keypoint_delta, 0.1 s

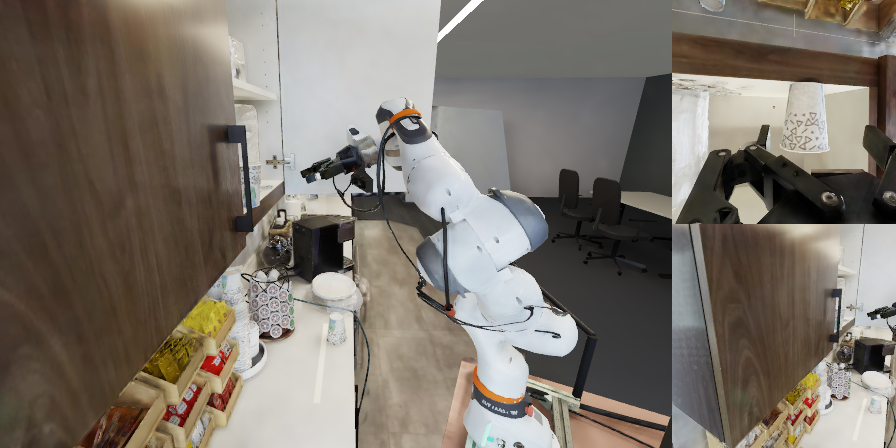R -92 146 917, -91 34 -23, 24 1 -97, 88. Camera 879, 0 29 96, 100 0 0

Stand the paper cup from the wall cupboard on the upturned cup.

R491493492500503495504501496
